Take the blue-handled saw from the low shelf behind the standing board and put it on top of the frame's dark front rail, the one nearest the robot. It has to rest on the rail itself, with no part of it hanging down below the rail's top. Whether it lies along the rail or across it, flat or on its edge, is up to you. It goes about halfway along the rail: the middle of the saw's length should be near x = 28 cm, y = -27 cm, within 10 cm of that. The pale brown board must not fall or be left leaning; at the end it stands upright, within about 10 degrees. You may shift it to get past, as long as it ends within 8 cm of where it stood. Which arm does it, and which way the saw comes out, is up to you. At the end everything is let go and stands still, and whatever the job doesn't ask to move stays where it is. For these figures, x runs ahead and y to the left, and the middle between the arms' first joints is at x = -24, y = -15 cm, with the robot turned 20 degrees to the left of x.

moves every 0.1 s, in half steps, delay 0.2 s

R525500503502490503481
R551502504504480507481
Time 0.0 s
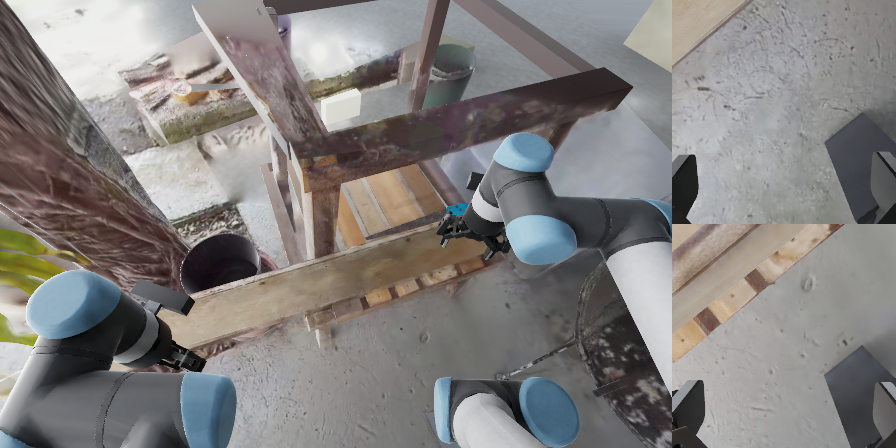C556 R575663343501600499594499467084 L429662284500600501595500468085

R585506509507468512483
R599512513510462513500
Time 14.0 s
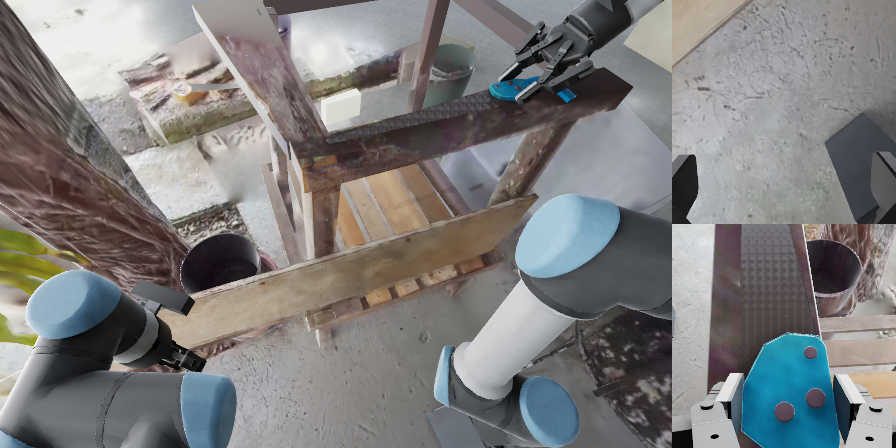C556 R579587382434573485475498597049 L429662284500600501595500468085

R502500499500500500532
R507486503500500500519
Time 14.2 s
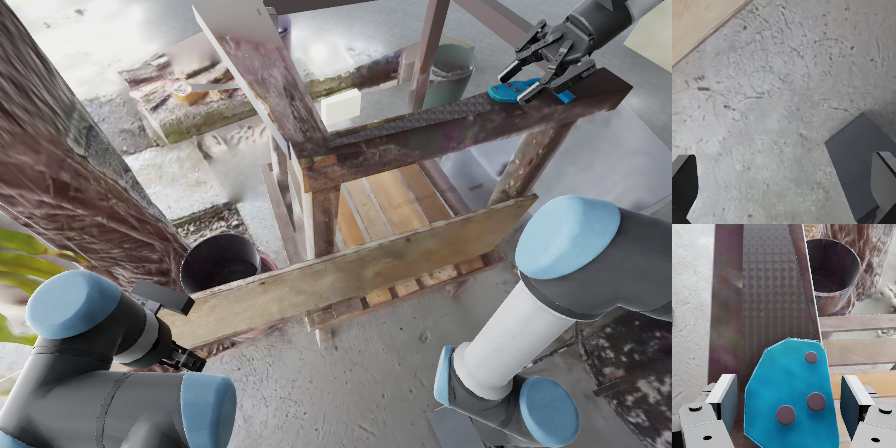C556 R579587381434574485475498597066 L429662284500600501595500468085

R510472505502500499507
R519456500508500502500
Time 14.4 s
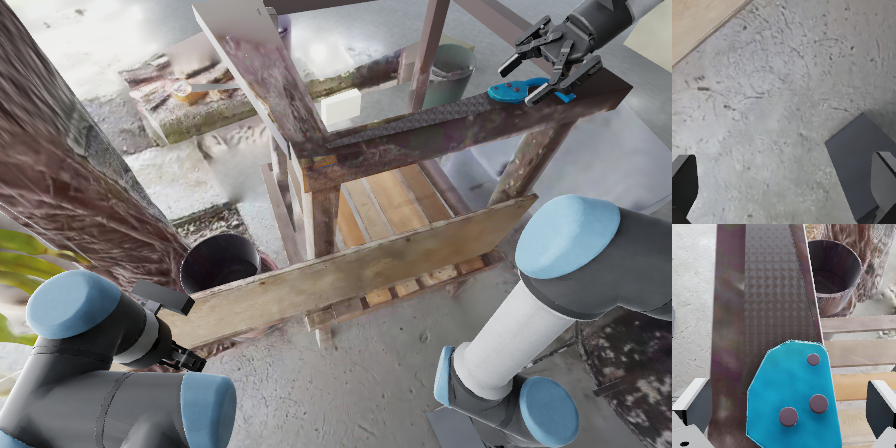C556 R579586381434574485475498597085 L429662284500600501595500468085

R528452492515500505500
R539448476522500510500
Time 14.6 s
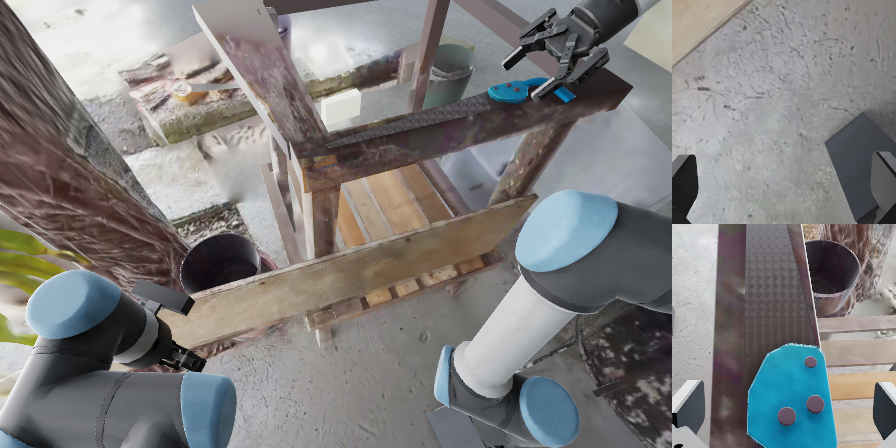C556 R581581381434574487475495597085 L429662284500600501595500468085

R542448465525502511500
R542460454522502510500
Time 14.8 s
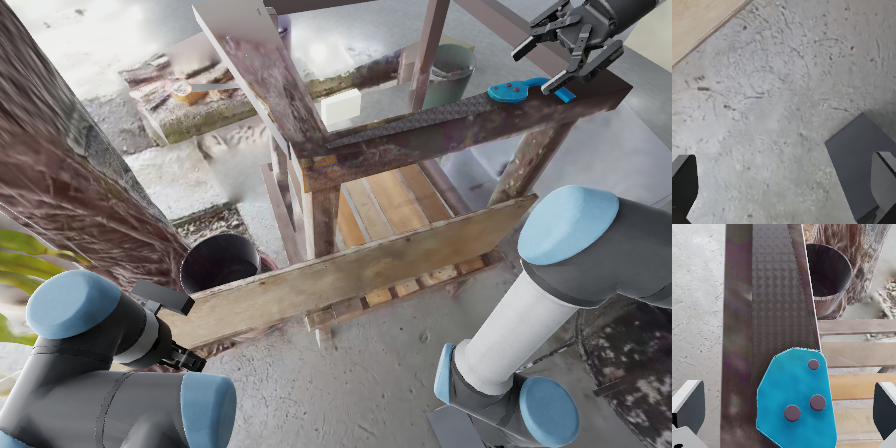C556 R583578380432573490475490596085 L429662284500600501595500468085

R538468451519502507500
R532480453513500506500
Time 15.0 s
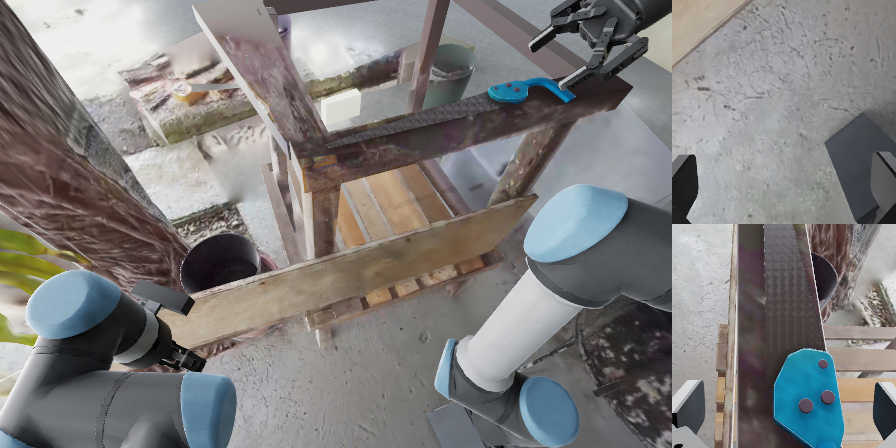C556 R588573375430571497476480595085 L429662284500600501595500468085

R528486457511500503500
R515494475
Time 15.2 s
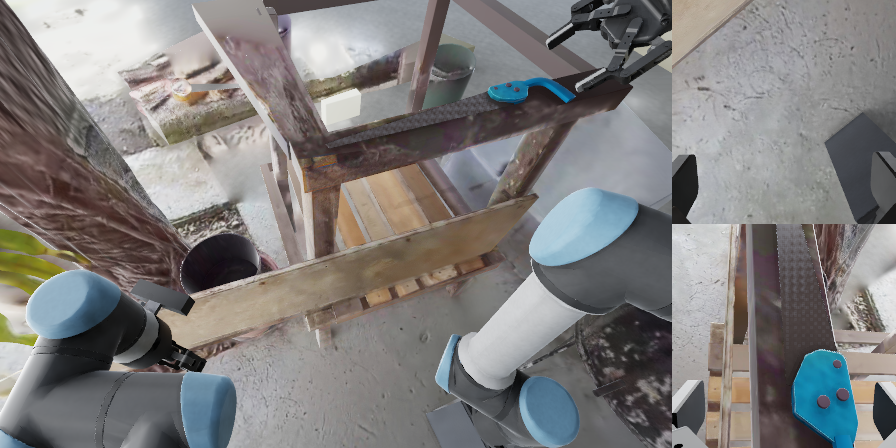C556 R590571371429570500476476594085 L429662284500600501595500468085

R507496489
hold
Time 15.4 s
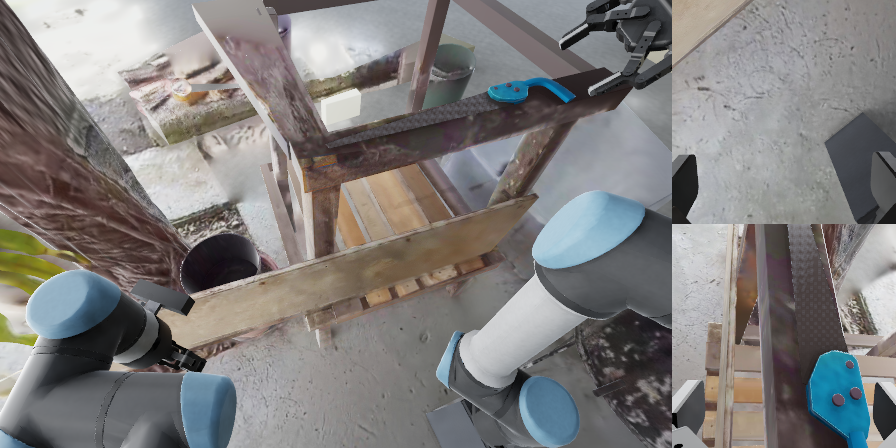C556 R592571368428570501476474593085 L429662284500600501595500468085

hold
hold
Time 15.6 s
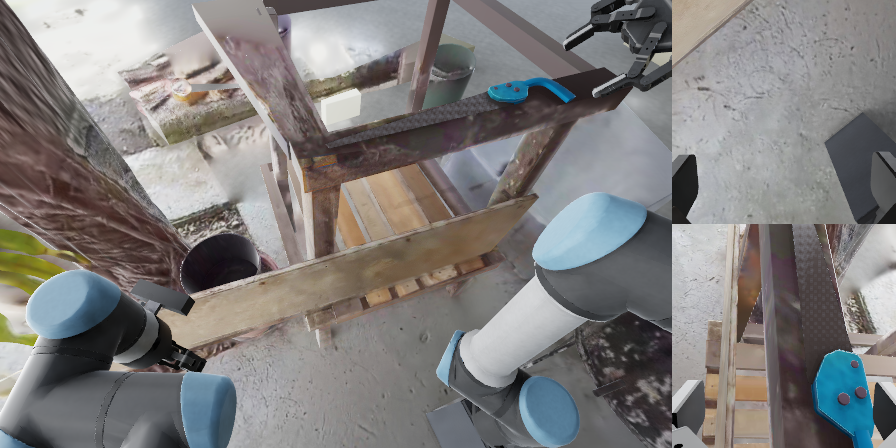C556 R592570368428570501476474593085 L429662284500600501595500468085

hold
hold
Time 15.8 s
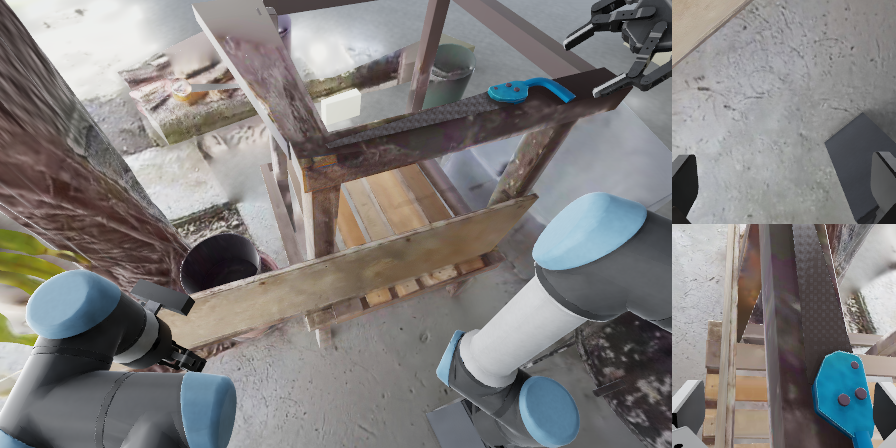C556 R592570368428570501476474593085 L429662284500600501595500468085

hold
hold
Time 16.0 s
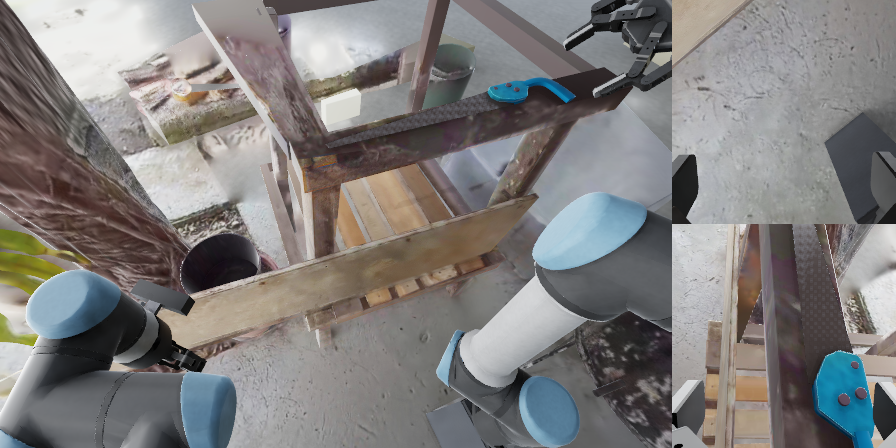C556 R592570368428570501476474594085 L429662284500600501595500468085

hold
hold
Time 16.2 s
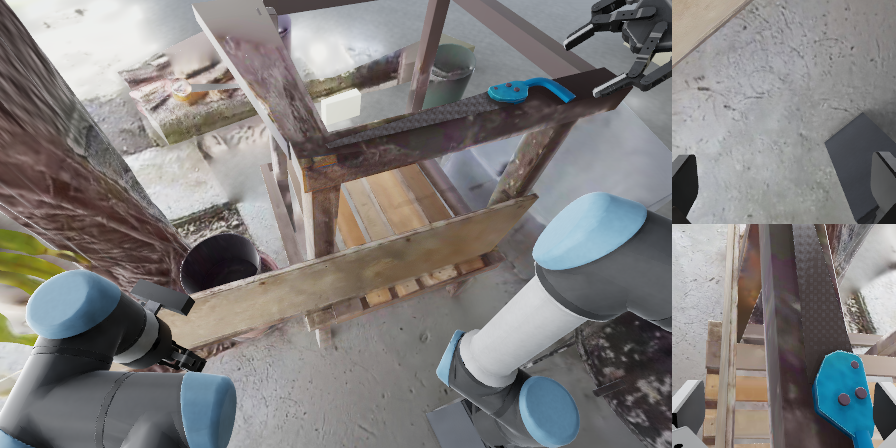C556 R592570368428570501476474594085 L429662284500600501595500468085

hold
hold
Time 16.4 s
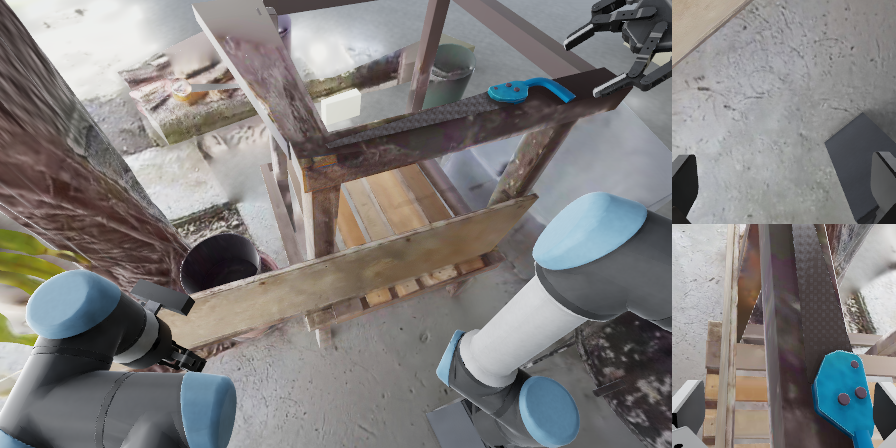C556 R592570368428570501476474594085 L429662284500600501595500468085

hold
hold
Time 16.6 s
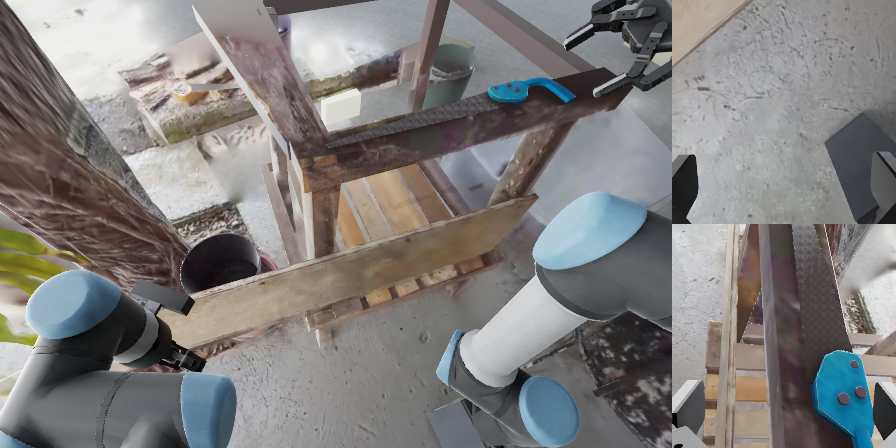C556 R592570368428570501476474594085 L429662284500600501595500468085

hold
hold
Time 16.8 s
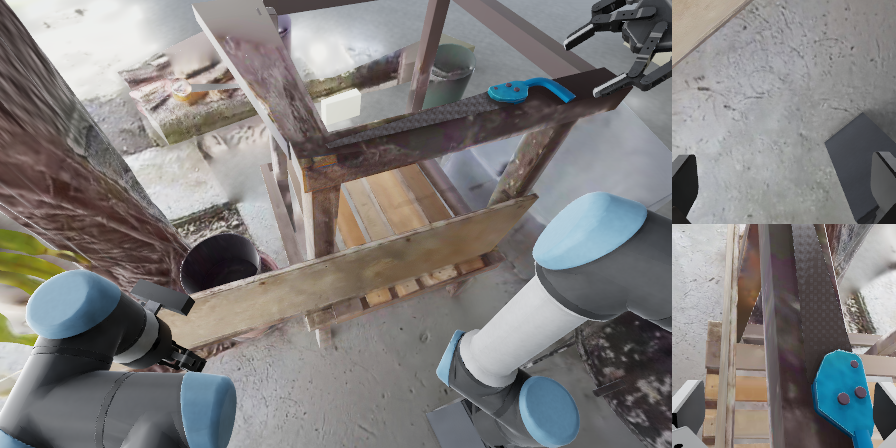C556 R592570368428570501476474594085 L429662284500600501595500468085

done
